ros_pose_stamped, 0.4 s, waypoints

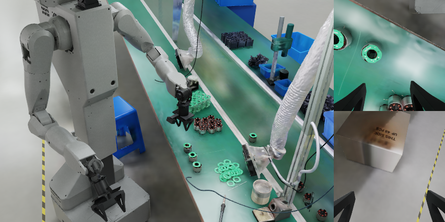R 603 -291 156, 80 -9 -59, 3 -98 18, 89. L 365 332 152, 0 0 -100, -100 0 0, 54. Base. Camera 1449 -778 1317, -61 56 -56, 67 74 0
right_pose: {position: {x: 0.6028, y: -0.2905, z: 0.1564}, orientation: {x: 0.891, y: 0.053, z: 0.445, w: 0.076}}
right_gripper: {position: 0.0890}
left_pose: {position: {x: 0.3648, y: 0.3322, z: 0.1519}, orientation: {x: 0.706, y: -0.708, z: -0.001, w: 0.002}}
left_gripper: {position: 0.0541}
base: {forward: 0.0000, left: 0.0000, turn_left: 0.000}

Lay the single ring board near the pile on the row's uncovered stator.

finished: true
